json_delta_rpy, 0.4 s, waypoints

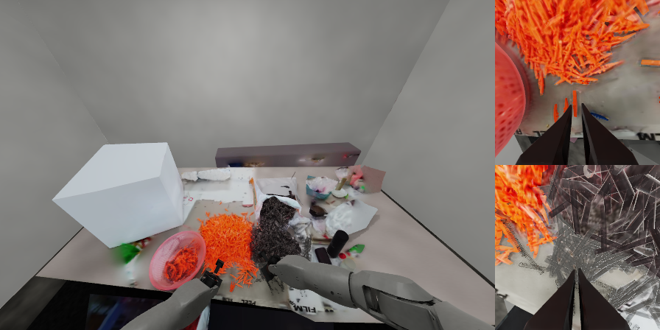R 468 -47 25, 17 10 -98, 53 -85 0, 5. L 432 282 27, 34 16 -93, -35 -89 -29, 15. Base. Camera 151 61 1015, 83 1 -56, -1 -100 -2

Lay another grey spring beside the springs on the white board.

{"right": {"position": {"x": 2.1, "y": -2.1, "z": 31.4}, "rotation": {"roll": 0.2, "pitch": -0.2, "yaw": -0.1}, "grip": 0.00}, "left": {"position": {"x": -7.7, "y": -2.7, "z": 29.9}, "rotation": {"roll": -0.2, "pitch": -0.5, "yaw": -0.1}}}
